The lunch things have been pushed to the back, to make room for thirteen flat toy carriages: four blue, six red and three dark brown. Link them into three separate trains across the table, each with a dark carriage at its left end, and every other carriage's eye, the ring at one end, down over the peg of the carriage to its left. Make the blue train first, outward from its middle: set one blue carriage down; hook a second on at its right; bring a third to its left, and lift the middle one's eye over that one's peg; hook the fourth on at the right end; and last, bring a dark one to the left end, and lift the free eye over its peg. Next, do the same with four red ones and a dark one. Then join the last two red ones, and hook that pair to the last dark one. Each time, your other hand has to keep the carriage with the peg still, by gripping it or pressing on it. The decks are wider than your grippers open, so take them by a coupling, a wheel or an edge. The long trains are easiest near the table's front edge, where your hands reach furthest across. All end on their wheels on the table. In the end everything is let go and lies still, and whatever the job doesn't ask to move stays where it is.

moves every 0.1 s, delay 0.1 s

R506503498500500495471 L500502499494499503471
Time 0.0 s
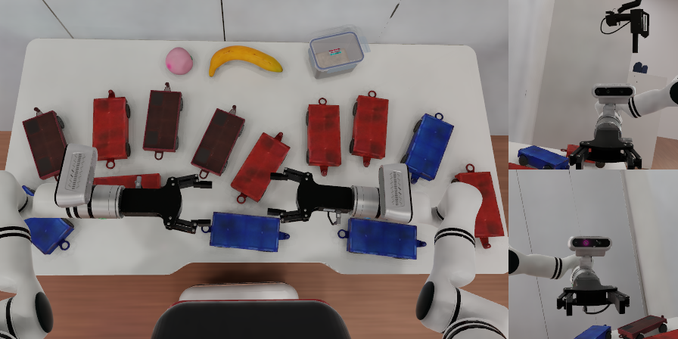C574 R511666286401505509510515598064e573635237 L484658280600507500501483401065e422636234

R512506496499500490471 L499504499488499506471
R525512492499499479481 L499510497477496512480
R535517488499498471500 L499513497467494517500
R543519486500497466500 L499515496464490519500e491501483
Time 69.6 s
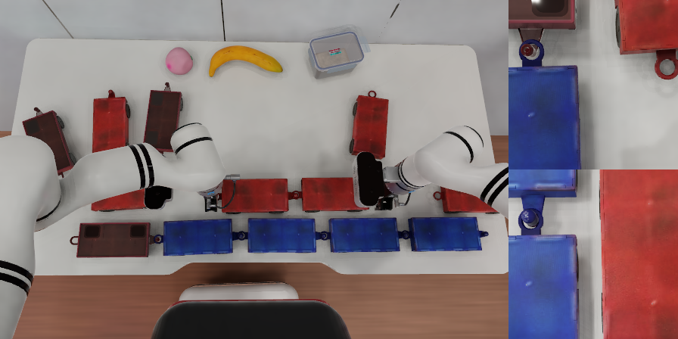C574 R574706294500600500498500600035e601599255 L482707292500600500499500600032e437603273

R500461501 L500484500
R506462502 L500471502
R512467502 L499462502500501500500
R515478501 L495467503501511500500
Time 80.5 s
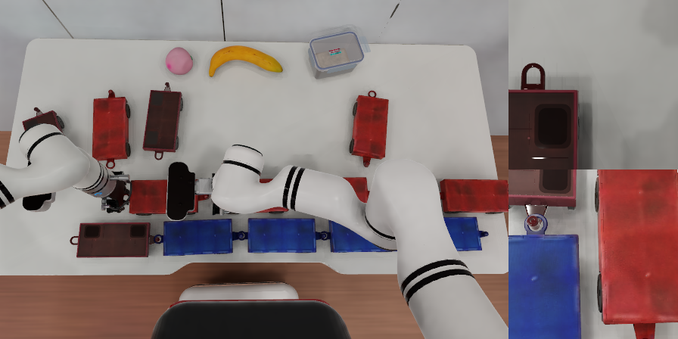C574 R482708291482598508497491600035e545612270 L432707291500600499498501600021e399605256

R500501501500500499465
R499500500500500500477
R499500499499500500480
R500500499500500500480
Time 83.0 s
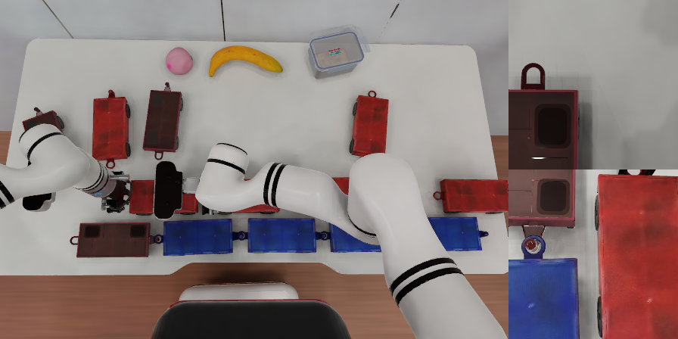C574 R477707292482598508498492600021e539608270 L432707291500600499498501600021e399605256

hold
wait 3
R500500500500500500516
R500500500500500500515
R500500500500500500513
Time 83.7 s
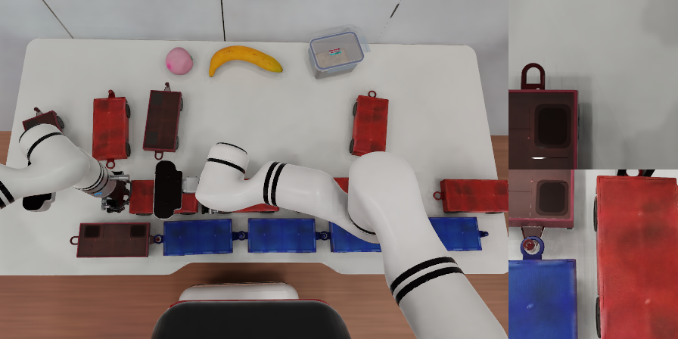C574 R477707292482598508498491600032e539608271 L432707291500600499498501600021e399605256

hold
hold
hold
hold
R501491499 L500500500500500500515
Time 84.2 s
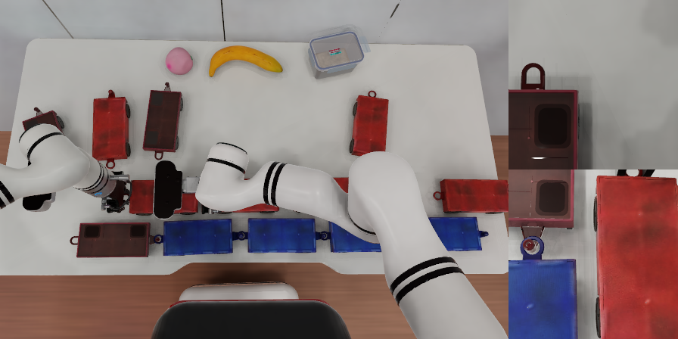C574 R477707292482598508498491600034e539607271 L432707291500600499498501600021e399605256

R503483499 L500500500500500500515
R507471499 L500493500500500500513
R511462499 L500485500
R525470501 L498472501
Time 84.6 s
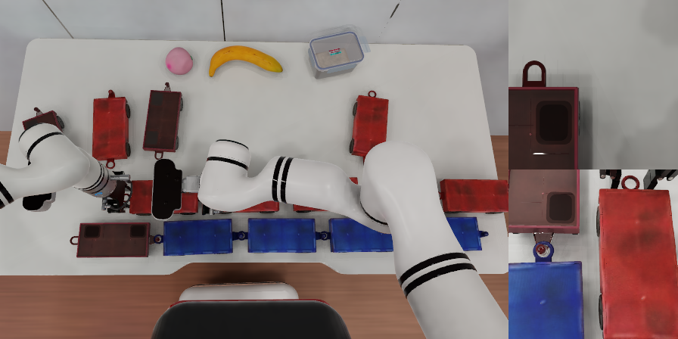C574 R478697290482598507498492600034e545603274 L433704291501600499499501600034e398603256

R539482504500500498500 L498464500
R558491504499501497500 L511469501501500500500
R567493503499501497500 L523478501501500499500
R575496504499502496500 L545486500501501496500
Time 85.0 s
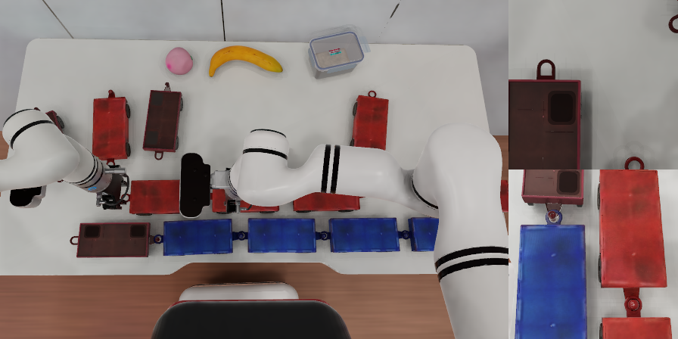C574 R498691290484598507496493600034e561598276 L438692291501600500498500600034e399598259

R574495504499502497500 L559491499502501495500
R574495503499502497500 L568493498502501494500
R574496503499503497500e555494475 L567493499502501495500
R573496503499503497500e551495471 L567493499502502495500
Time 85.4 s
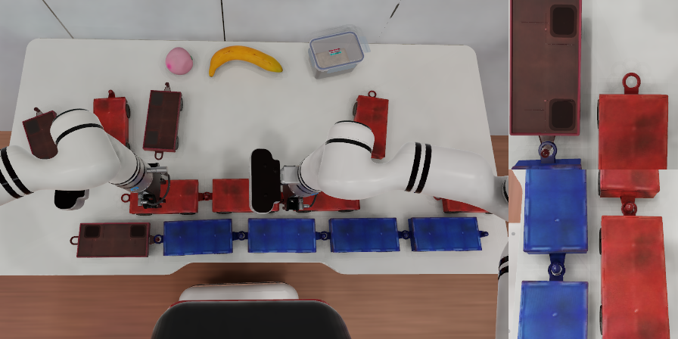C574 R526689292487599506497494600034e584594270 L463689291509600503497497600034e409601265

R574498501498503497500 L568493499502502495500e543514514
R574497501498502497500 L567494498501501495500e545514511
R573496502499503497500 L568496497501501494500
R574497501499504497500 L568496497502501494500
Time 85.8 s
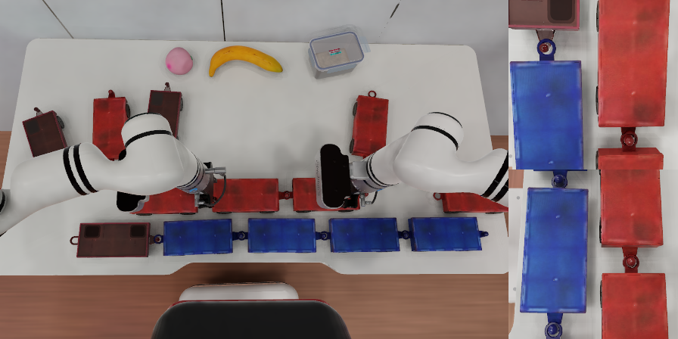C574 R554687292491600504497496600034e601589259 L490687291516598506497495600034e426605270

R574498501499503497500 L568496498502501495500
R574498501499503496500e520494471 L566496498502501495500
R572498500499503497500e516498474 L564496497502501495500
R572500497498503497500 L548498497501501496500
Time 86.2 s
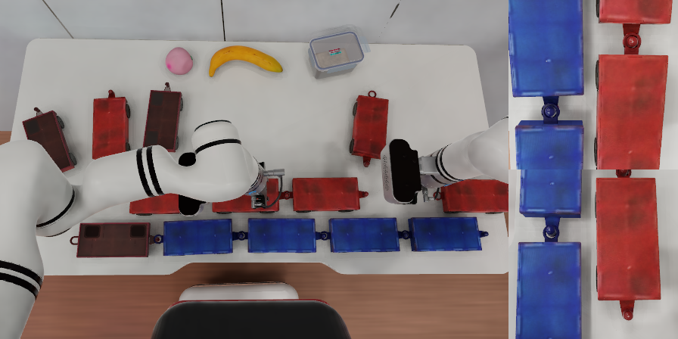C574 R583686294495600503497497600034e609585248 L516685291524597509496492600034e444605272

R573499497498503497500 L533499497
R569498499498503497500 L513500499
R567499498498503497500 L505499499
R548500499499502498500 Le498492504
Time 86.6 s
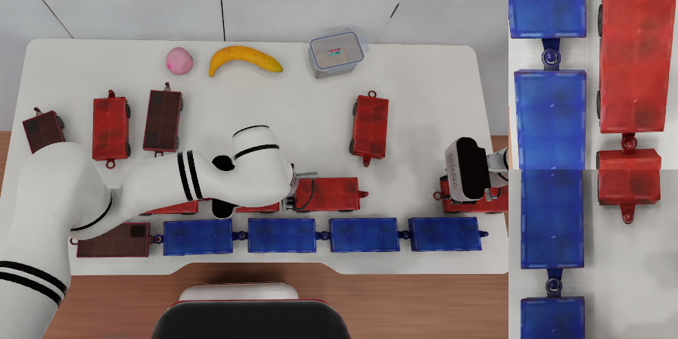C574 R612685294500600501498499600034e612584244 L524685291526596509497492600034e452604272

R532501498 Le497491505
R512501499 L498500502
R504500499 L498500502
hold
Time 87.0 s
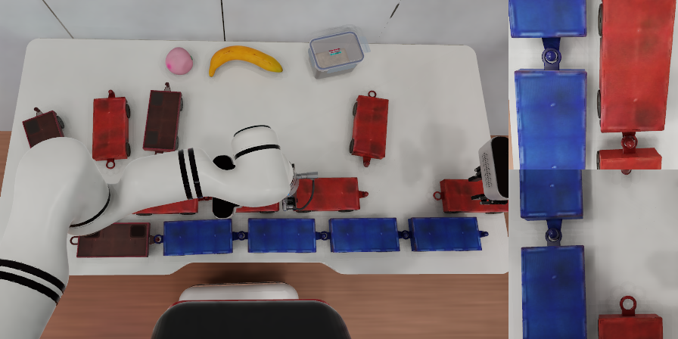C574 R620686293501600501500499600034e612585244 L524685291526596509497492600034e452602272

hold
hold
hold
hold
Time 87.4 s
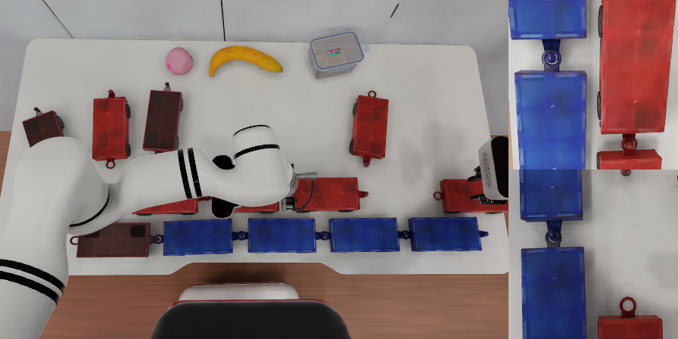C574 R620686293500600501500499600034e612585244 L524685291525596509497492600034e452603272

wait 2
R493506500 L497507500
R487511500 L495513501
R478522500 L492526502
R474530499 L492535501
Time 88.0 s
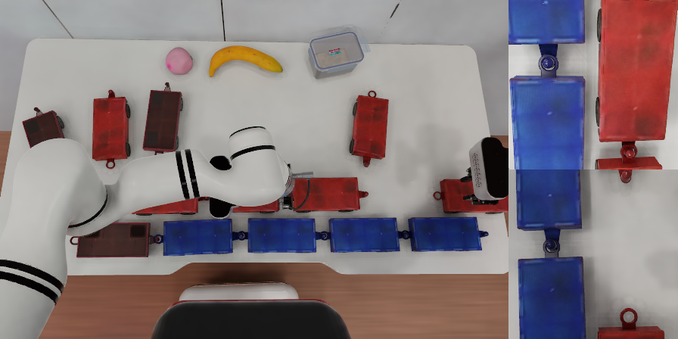C574 R615690294501600501501499600034e611588245 L522690292526596509497491600034e451605271

R479535499 L497537500
R489536500 L504534500e510509493
R499530499 L508528499e513505494
R499525500 L509522499
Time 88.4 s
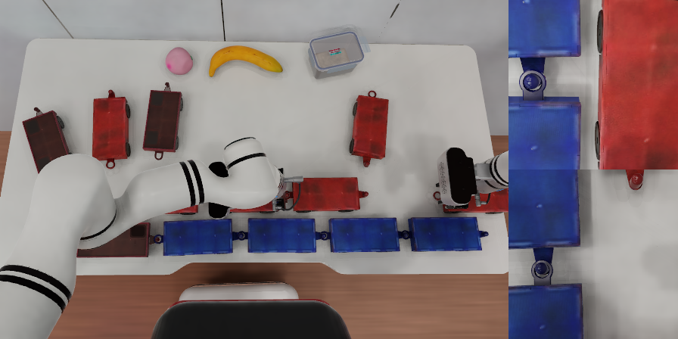C574 R610703293500600500500500600034e608595246 L522703293525596509497491600034e453609268

R502516500 L507514497
R501509500 L505508496
R501503501500501500466 L503503497500501499466
R500501501500501500466 L502501498500501499466
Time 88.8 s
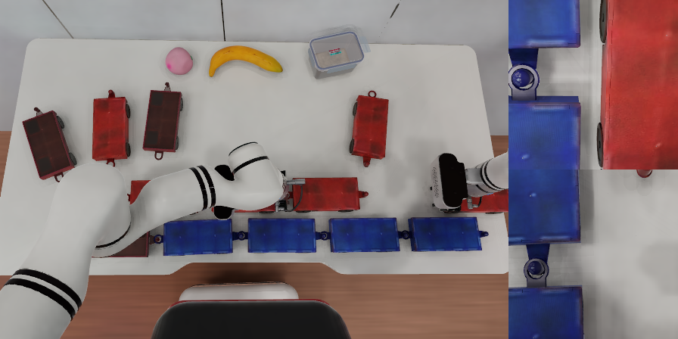C574 R611708293500600500501500600023e606599247 L523707293526596509497491600023e456610267

R500500501500500500478 L501501498500500500477e501494503
R500500501500500500480 L500501500500500500480e502493504
R500500501500500500480 L499500500500501501480
R499500500500500500480 L498500500500500501480
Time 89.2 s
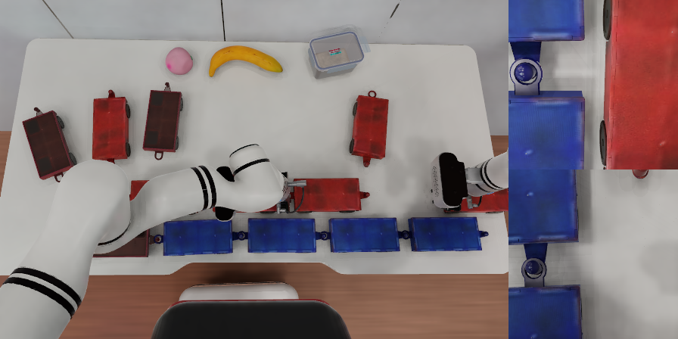C574 R610708293500600500501500600021e606599248 L524707293526596509497492600021e457609268

hold
L501501498
hold
hold
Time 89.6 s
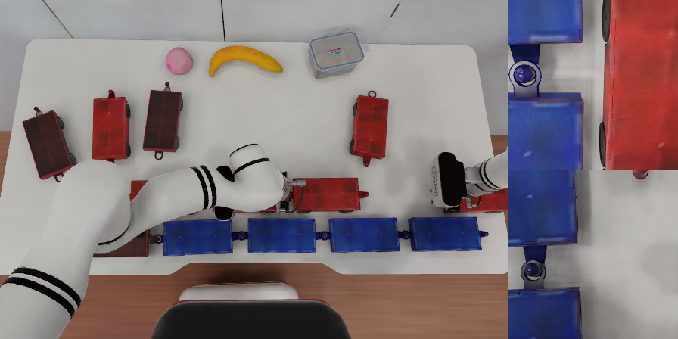C574 R610708293500600500501500600021e606599248 L524707293526596509497491600021e457609268

hold
hold
hold
R498494500
R495488501
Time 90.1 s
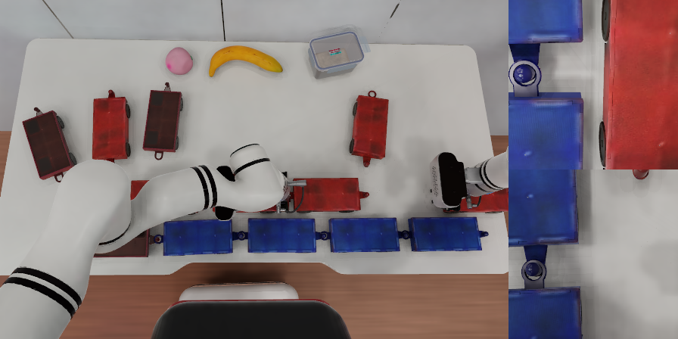C574 R610707293500600500501500600021e607598247 L524707293526596509497491600021e457609268

R481482501
R467478501
R453477502
R449479503500497499490
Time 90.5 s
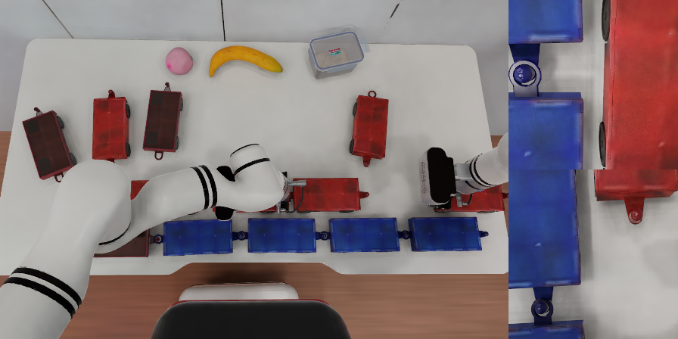C574 R597699293500600500503500600021e608593248 L524707293526596509497491600021e457609268

R447481503500496500490
R448481503501497500490
R462487502
R473491502e492506509
